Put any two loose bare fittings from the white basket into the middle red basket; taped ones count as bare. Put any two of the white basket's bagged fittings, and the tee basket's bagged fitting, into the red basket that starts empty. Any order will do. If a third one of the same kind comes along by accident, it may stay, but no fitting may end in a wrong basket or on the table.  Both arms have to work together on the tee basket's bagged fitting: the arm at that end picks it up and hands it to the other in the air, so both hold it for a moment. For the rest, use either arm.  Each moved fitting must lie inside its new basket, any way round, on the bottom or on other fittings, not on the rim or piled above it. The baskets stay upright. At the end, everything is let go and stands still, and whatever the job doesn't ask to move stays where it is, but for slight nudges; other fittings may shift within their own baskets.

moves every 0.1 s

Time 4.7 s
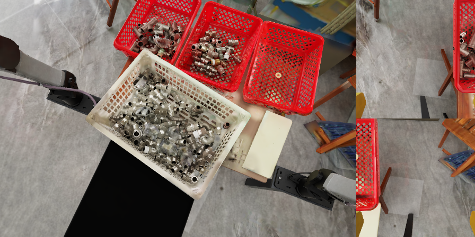C574 R646618304519589540593497462094 L417613389520588543594496465094

L511507499500507502472
L523514497501514505472
L532520496502520507487
L535519495503523508500
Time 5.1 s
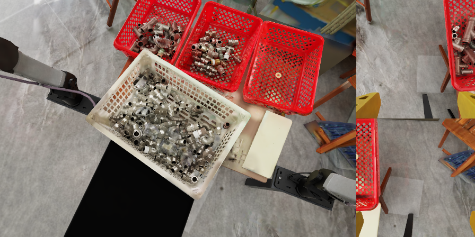C574 R646618304519589540593497462094 L425619389523589539588498452067

L533517494504523509500
L533516494505524509500
L533517494505524509500
L533518494504524509500
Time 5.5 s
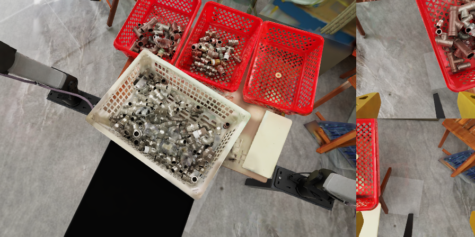C574 R646618304519589540593497462094 L436626386525590535573506432067

L533519495504524509500
L534522497503525510500
L534524497503525510500
L534525497503525510500
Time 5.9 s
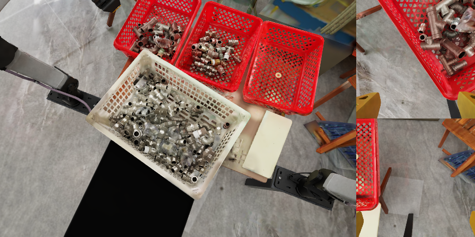C574 R646618304519589540593497462094 L447633385526592531553513416067

L534524496503525510500
L535523496503525510500
L535523496503525510500
L535524496503525509500
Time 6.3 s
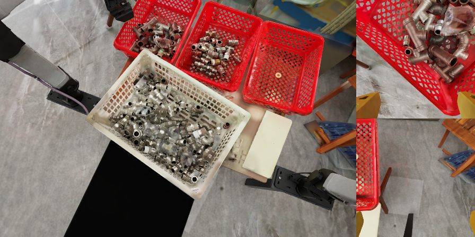C574 R646618304519589540593497462094 L458641383525593526528519406067

L535523497503525509500
L535523496503526509500
L535523496503526509500
L536520497504526507500
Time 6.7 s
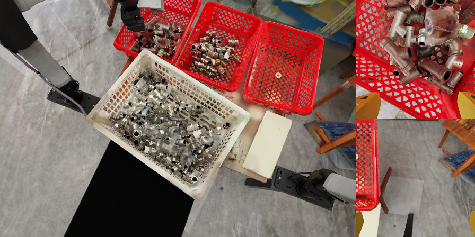C574 R646618304519589540593497462094 L467651381520596519502519402067

L527508500505518504500
L524506499505516502500
L522506499505514501500
L523509498504514502500
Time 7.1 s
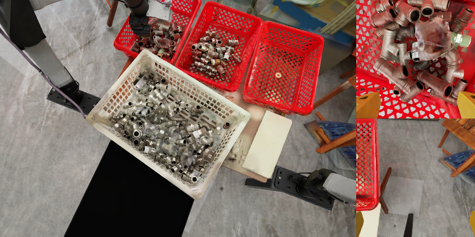C574 R646618304519589540593497462094 L473656380519596518486521403067

L517508498503511502500
L514507499503510501500
L513505499503508500500
L511508497502508501500
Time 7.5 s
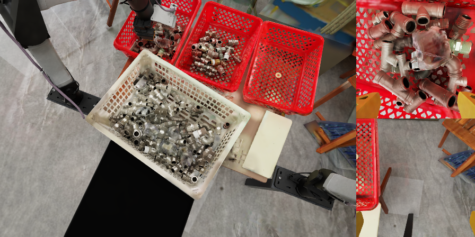C574 R646618304519589540593497462094 L476658380520596519478523405067

L510510496501507502500
L508511495501507502500
L508511495501506502500
L507511495501506503500
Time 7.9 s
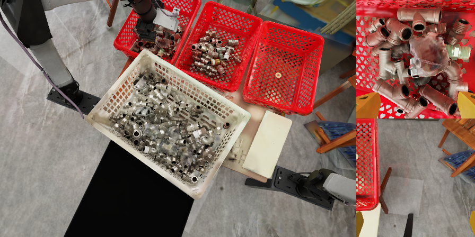C574 R646618304519589540593497462094 L478660379519596518473523407067

L506511496500506502500
L505509497500505502500
L504506498500503501500
L504504497
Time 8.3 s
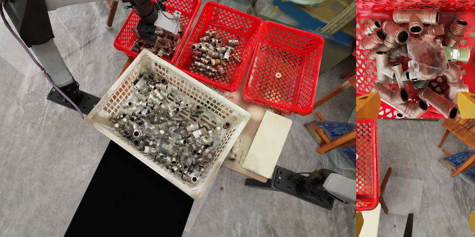C574 R646618304519589540593497462094 L478662379518597518471523407067

L504504497
L504503497
L503504498
L503503498
L501503499
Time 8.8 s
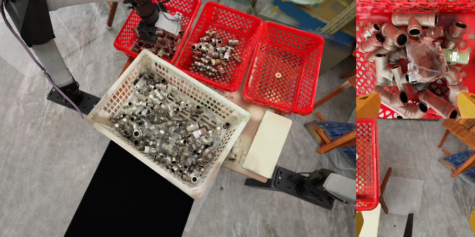C574 R646618304519589540593497462094 L479663378519597518469523408067

hold
hold
hold
hold
R489503506502495501481 L499511498
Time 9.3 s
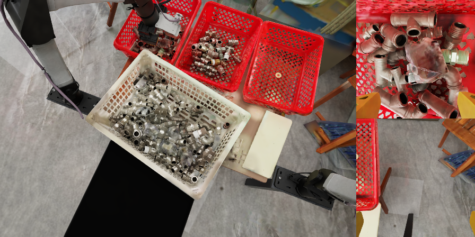C574 R646619304519590540593497462089 L479663378519597518469523408067

R477505513504490502481 L497522497
R467507518506486503491 L495528496
R461504520508484504500 L495527497
R459503519509483504500 L499523500
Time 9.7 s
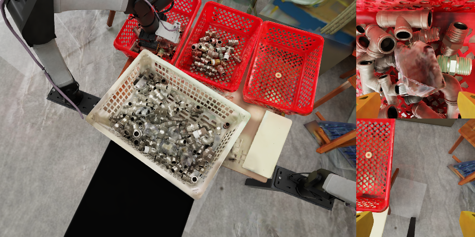C574 R638622310512588546597500475076 L478672378519597518469523408067

R459504519509483505500 L501521502
R458505519509483505500 L502520503
R458505519508482505500 L502520503
R457505518508482506500 L500513502
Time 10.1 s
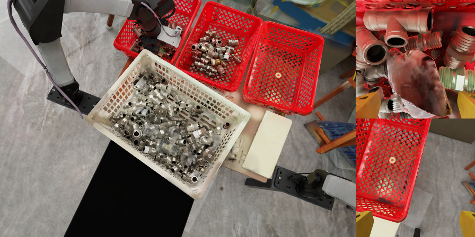C574 R626625318500584554600504493076 L479678379519596519469524408067

R458505518508482506500 L499507501
R457504517508482506500 L500506500
R457504516508482505500 L500505499
R469501510506487504500 L500505499
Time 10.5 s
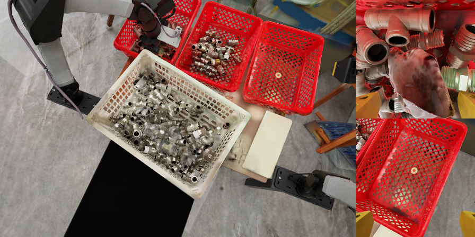C574 R614627325487579560599508510076 L479678379518596520468525408067

R472502508505488504500 L500505499498500500460
R474501509505488504500 L500505499498500500460
R472503510505488504500 L499504501499499501460
R478503507503491503500 L498504501500499501460
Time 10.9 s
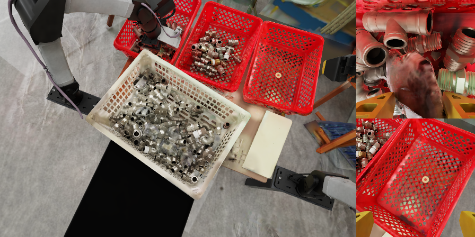C574 R607627329480575562597509520076 L480679378519596518468524408040

R481504505502492503500 L498504501500499501460
R483504506501492503500 L498504501500499501460
R483504506501492502500 L498504501
R483504506501492502500 L498504501
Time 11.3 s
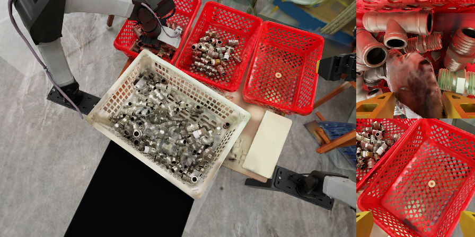C574 R603628331476574562596510526076 L480679378519596518468524408040

R484503505502493502500 L498505501
R485504505502494502500 L498505501
R485505504501494503500 L498504501
R487504503501494502500 L498504501
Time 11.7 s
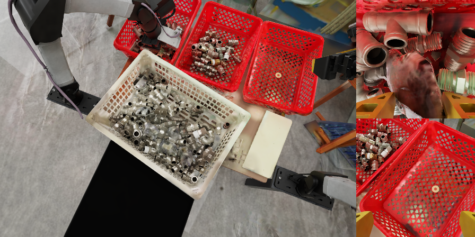C574 R601628332473573563595510530076 L480679379519596518468524408040

R490503502500495502500 L498504501
R491502501500496502500 L498505501
R492502501500497502500 L498504501
R493501501500497502500 L498505501
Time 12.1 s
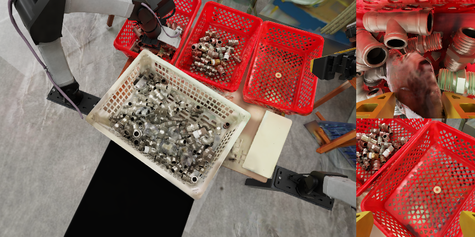C574 R600629333471573563594510531076 L480679379519596519468524408040

R493501501500497502500 L498505501
R494501501 L498504501
R496501501 L498505501
R498501500 L498504501
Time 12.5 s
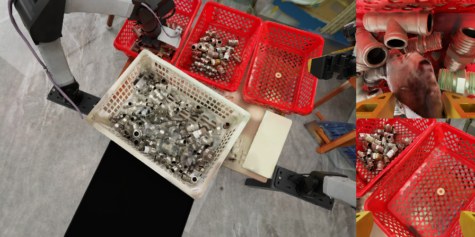C574 R598629333469572562594512533076 L480679379519596519468524408040

L498505501
L498505501
L498504501
L498505501
R489502506502495500500 L498495501
R478505512504491501500 L498486501
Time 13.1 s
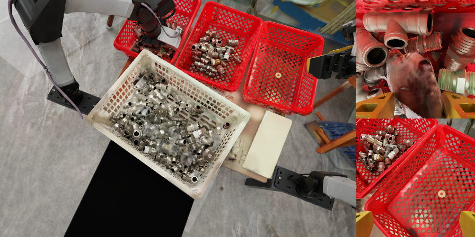C574 R596629334467571563593511536076 L480679379519596519468524408039

R470508515505487502500 L499471501
R469510514504486503500 L501457502500500499490
R478507509502490503500 L503461502500500498466
R478506508503490503500 L512456500498501490472
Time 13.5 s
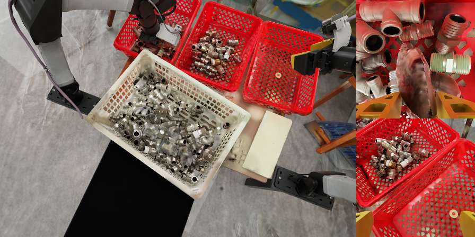C574 R587632340457566561587511549076 L478674377513598515467519407029

R475505511504488503500 L523444502496501483472
R478505509503490502500 L522446501496501483472
R476507510503489502500 L528446498495502479490
R473504513505487503500 L531447495493503476490
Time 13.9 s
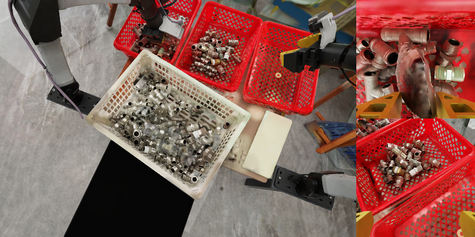C574 R579633344449562559580510559076 L483667376523597508467516407028

R468506515506485503500 L536448492490503474490
R466507516506484503500 L541447491489503472490
R465503517507484503500 L545449490488503471490
R465499518508483504500 L549451487486503470490
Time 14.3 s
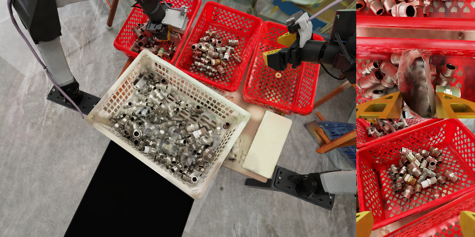C574 R567639350438558552569510572076 L490661376539592499469512406028

R465494520509483504500 L557450483485505467490
R465492520510483504500 L558453479483506468473
R464493520510483505500 L562451474481508467474
R464494520510483505500 L561451469480510467474
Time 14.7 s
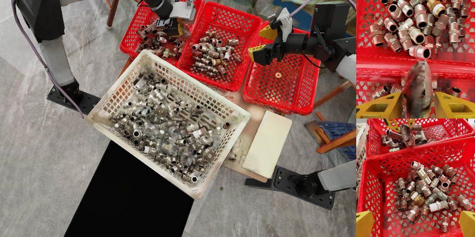C574 R555642356427552544555506583076 L502657377558581493474511404026

R476492514507488504500 L549455469483510473490
R487489508505493502500 L533462468485510481490
R487487509506493503500 L533464467486511481490
R483488513507492503500 L536466469486511481490
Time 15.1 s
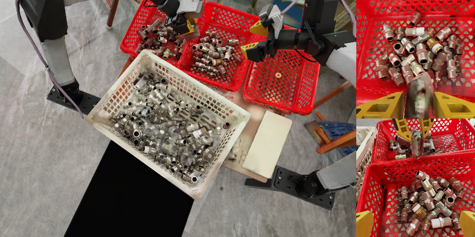C574 R550642359422549539547504588076 L512652373571569484471507404025

R480495513506491503500 L535469470485510482490
R485495510505493502500 L523473477488507487490
R491491507504496502500 L517470488491504488490
R496487506504498502500 L515470491493503488490
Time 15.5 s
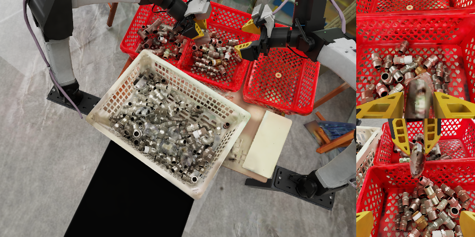C574 R545644360419547535541503591076 L519650368577558474466502406025

R498487505503499501500 L514473491493503489490
R498488505503499501500 L512477490493503491490
R498489505 L511480489493504493490
R499491505 L510482490494504493490
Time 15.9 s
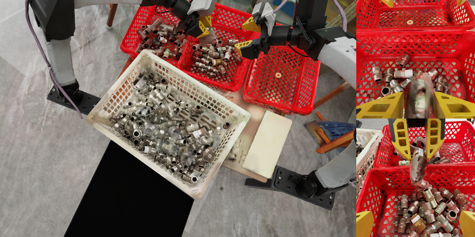C574 R545642361419546535540501592076 L523648367580552471466500406025

R499493503 L511481491495503493490
R500497502 L509479492496503493490
L505481492496503495490
L503483493497503496490
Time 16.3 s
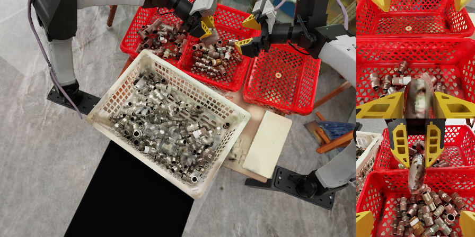C574 R545640362418545535540500592076 L525647366582549469465498406025

L503483494498503496490
L503483495498502496490
L503483495498502496490
L503483496499502496490
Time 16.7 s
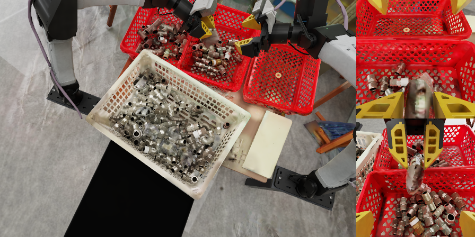C574 R545640362418545535540500592076 L525646365582547467464496407025

L502485497500502497490
L502486499501501497490
L501489500
L500494500
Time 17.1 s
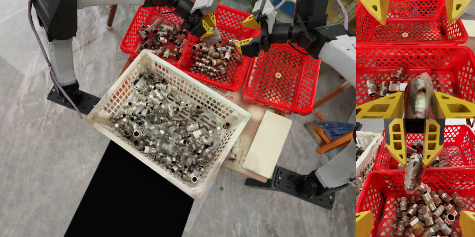C574 R545640362418545535540500592076 L525644365582546466463497407025

L500494500
L499495500
L499496500
L499496500
L499496500
L499496500
L499496500
L499497500
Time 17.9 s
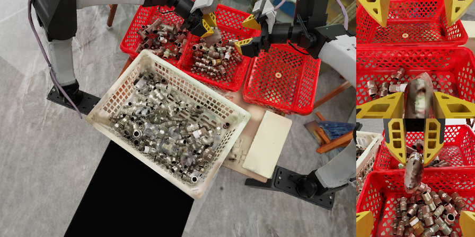C574 R545640362418545535540500592076 L526643365582545466463497407024

L499497501
L500499501
hold
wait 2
R490506501
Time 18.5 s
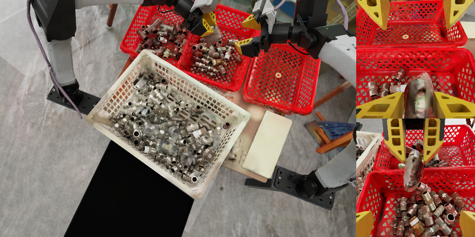C574 R545640362418545535540500592076 L525643365583545466463498407024

R480512503
R472518504
R471521503
R480517503497503499500 L500502500
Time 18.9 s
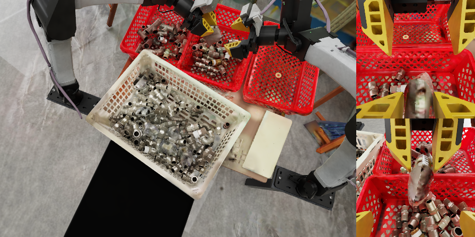C574 R536645362417544533537499593076 L525642365583545466463498407024

R485513505498504499500
R487510507499504499500 L500502501
R487510506498503499500 L500502501
R490508504498503499500 L500502500
